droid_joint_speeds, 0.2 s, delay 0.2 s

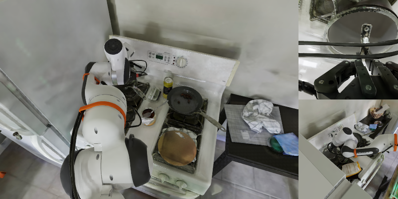R joints 32 40 -11 -70 8 143 -3, 804 352 180, 53 22 -82, -38 92 -1, 16. Camera 152 -8 816, 59 18 -79, 29 -96 0

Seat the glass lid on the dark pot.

[0.00, 0.00, -0.01, 0.00, 0.00, 0.00, 0.00, 1.00]
